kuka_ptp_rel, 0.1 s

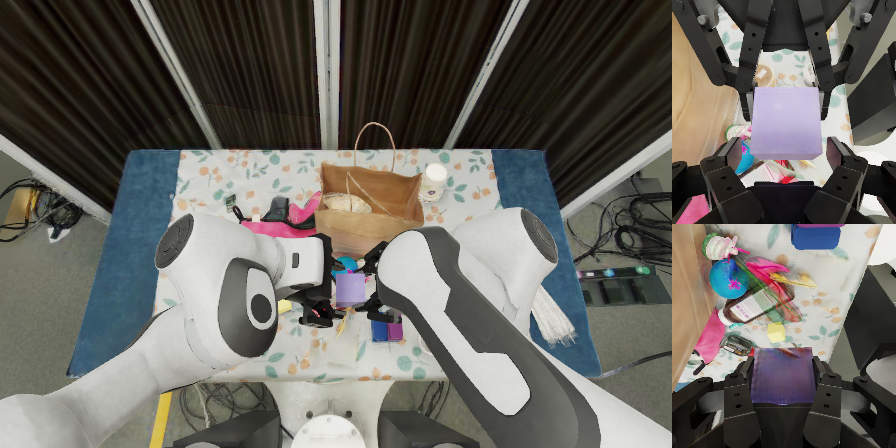R joints 10 -24 3 -161 51 132 20, 340 -71 221, -1 57 -82, -100 -2 0, 46. L joints -36 -17 5 -156 -55 146 58, 341 -32 220, 0 -56 -83, -100 -1 0, 75. Camera 200 -37 872, 38 1 -92, 0 -100 -2

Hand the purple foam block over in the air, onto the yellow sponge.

R: PTP_REL {A1 -0.76, A2 0.24, A3 -0.96, A4 -0.20, A5 -1.01, A6 -0.62, A7 -1.57}
R: GRIP(36.1)
L: PTP_REL {A1 1.40, A2 -1.41, A3 -0.23, A4 -0.02, A5 2.65, A6 -1.59, A7 -1.72}
L: GRIP(76.4)
